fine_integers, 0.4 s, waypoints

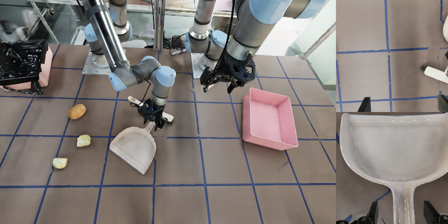R 520 -33 78, 28 -20 -94, -57 -82 0, 65. L 507 214 366, 1 -2 -100, 0 -100 2, 88. Camera 860 -6 820, -50 8 -86, 2 100 8
51957,-3322,7839,28556,-8987,5053,6506,50741,21425,36600,31180,-18,232,8780

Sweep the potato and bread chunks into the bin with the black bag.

51859,-3375,6400,28547,-8996,4976,2403,50742,21426,36602,31180,-18,233,8780
